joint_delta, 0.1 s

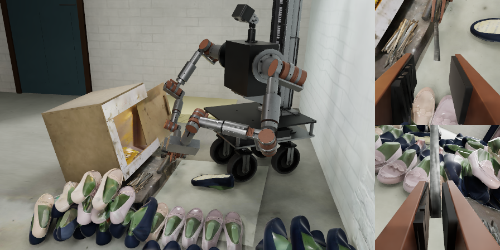R joints -52 87 18 -48 13 -11 7, 460 110 210, 40 88 -26, 89 -31 33, 8. L joints -112 -50 126 -101 -77 63 68, 480 265 315, 0 -68 -73, -95 23 -21, 27. Camera 945 1679 1012, -32 -88 -34, -94 34 0

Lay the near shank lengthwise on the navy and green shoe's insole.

R507502491506500493508495 L501482514505521490486499
